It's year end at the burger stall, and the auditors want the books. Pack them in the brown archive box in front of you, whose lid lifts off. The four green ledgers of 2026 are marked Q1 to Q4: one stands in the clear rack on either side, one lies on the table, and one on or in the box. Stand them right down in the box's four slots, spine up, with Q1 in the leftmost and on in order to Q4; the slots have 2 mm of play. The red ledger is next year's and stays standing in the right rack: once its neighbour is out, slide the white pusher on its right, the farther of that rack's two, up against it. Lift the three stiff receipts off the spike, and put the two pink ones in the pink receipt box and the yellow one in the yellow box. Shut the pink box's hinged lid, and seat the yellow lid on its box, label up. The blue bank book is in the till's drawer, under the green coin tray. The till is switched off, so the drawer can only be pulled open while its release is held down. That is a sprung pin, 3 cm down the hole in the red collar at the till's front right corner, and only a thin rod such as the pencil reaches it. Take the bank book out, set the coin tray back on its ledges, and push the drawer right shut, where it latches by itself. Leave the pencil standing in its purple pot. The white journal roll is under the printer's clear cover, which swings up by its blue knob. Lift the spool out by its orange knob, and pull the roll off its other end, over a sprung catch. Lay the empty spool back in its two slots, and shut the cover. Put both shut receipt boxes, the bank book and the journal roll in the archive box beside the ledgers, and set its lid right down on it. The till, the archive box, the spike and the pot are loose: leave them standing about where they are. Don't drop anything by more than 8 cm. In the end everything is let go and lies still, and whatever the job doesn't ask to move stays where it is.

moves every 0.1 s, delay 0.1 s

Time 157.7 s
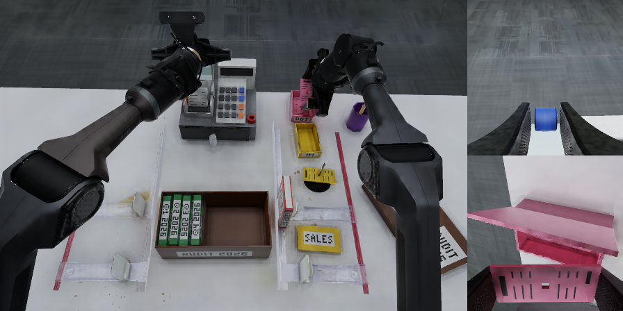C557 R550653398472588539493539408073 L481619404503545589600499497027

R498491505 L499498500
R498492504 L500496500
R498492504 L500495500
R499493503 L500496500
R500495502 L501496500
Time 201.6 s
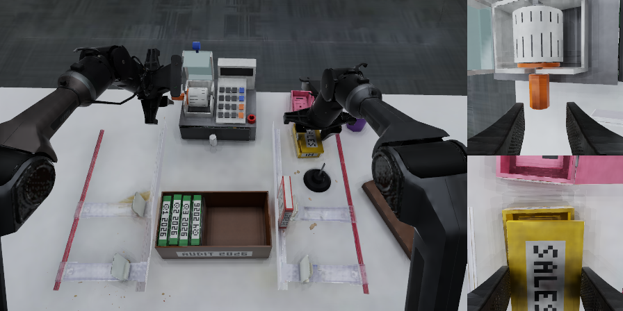C557 R549661371494599510600506502052 L466643386528584547497550413032

R494484509506499502490
R494484509506499502490
R495485509506500502490
R496486508505500501490
R498486508505500501490
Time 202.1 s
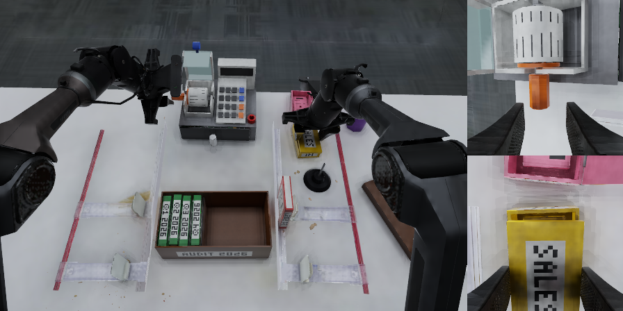C557 R548661371492599510600508502052 L466643386528584547497550413032

R501488508504500500490
R501491507503500500490
R501494505
R502497503
R501498501
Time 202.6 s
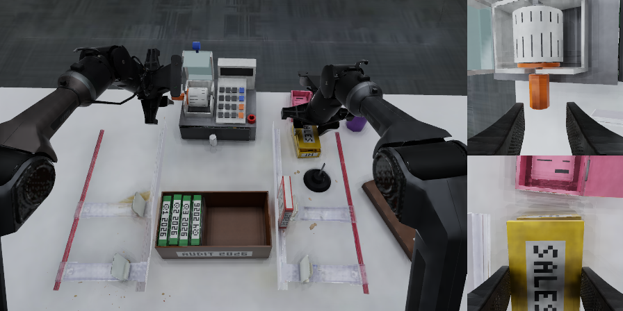C557 R547658373491599514600508503052 L466643386528584547497550413032

hold
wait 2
R500501500500498500490
R499502500500496500490
R499502500500497500490
R499502500
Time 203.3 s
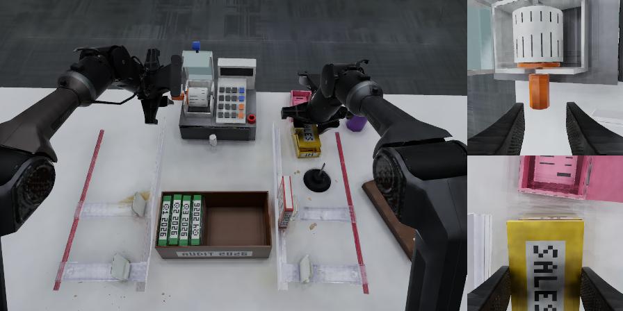C557 R547658373491599514600508506052 L466643386528584547497550413032

R499502500
R499502500
R499506500
R499510500
R499514500
R500518499
R500517497
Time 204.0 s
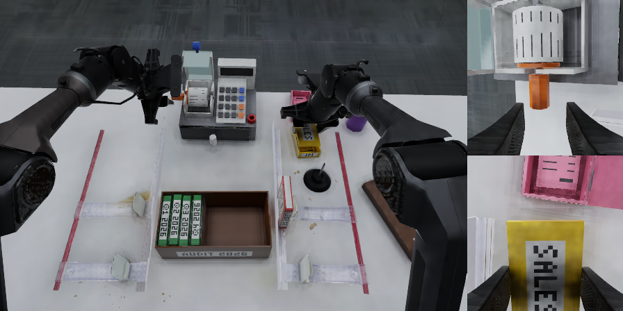C557 R546658374491598516599508507052 L466643386528584547497550413032

R500514496
R500510496
R500509497
R501509492
R501509488
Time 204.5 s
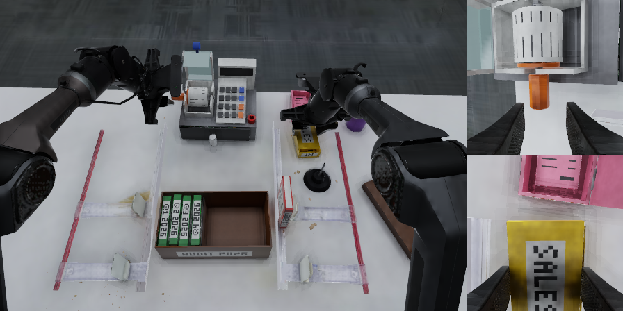C557 R546661374491598515599508506052 L466643386528584547497550413032

R501507489
R500502494
R500503496
R500503496497500499490
R501504496495499499490
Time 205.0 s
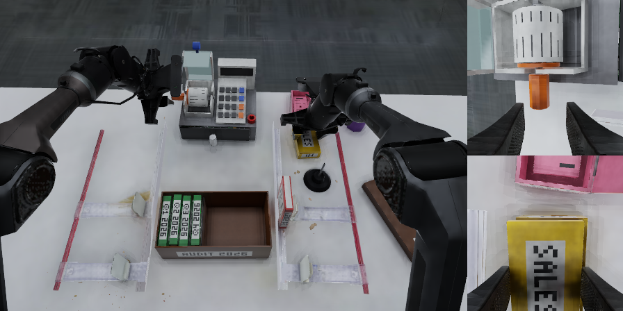C557 R547662372491598515599508506052 L466643386528584547497550413032

R501504496495500499490
R501504497496500500490
R504504497497500500490
R507503498
R506503498
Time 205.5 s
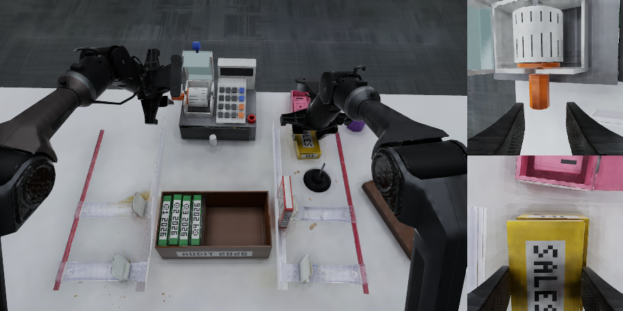C557 R547662371491599512599508507052 L466643386528584547497550413032

R508503498
R509503498
R509503498
R507503498
R505503498
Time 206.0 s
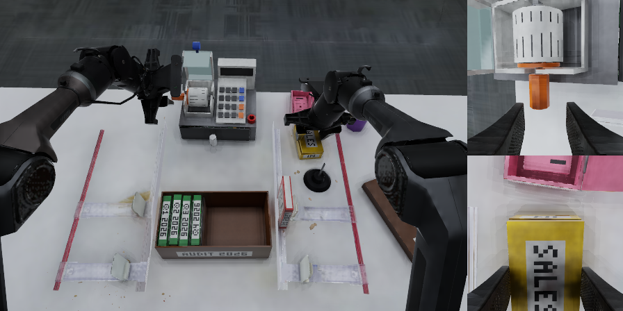C557 R549662372491599512599508507052 L466643386528584547497550413032

R503504498498501495490
R503505498499501491490
R503505498499501492490
R502505498499500495490
R502504498
